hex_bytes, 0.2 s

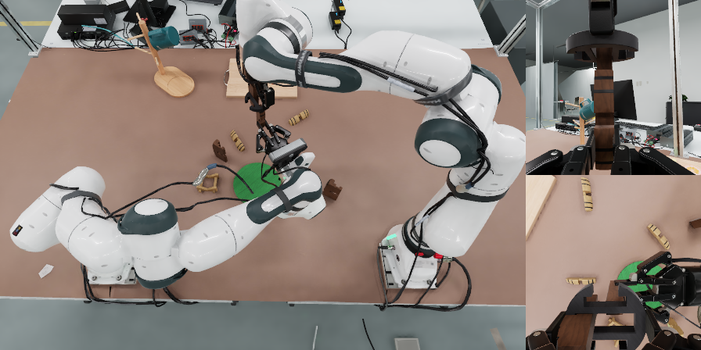R -21 757 640, 0 100 1, 50 1 -87, 83. L -12 862 623, -49 -16 86, 87 0 50, 21. Camera 1123, -1 90 44, 100 1 0

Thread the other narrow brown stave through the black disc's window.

8078077FE7F780080182E86280782B7E781B7E4FFC
